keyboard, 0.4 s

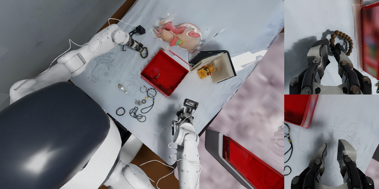R 252 948 29, 21 79 58, 94 0 -34, 22. L -8 1077 465, 60 80 -4, 55 -44 -71, 10. Camera 1102, 0 99 13, 100 0 0

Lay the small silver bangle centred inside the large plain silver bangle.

L> z14
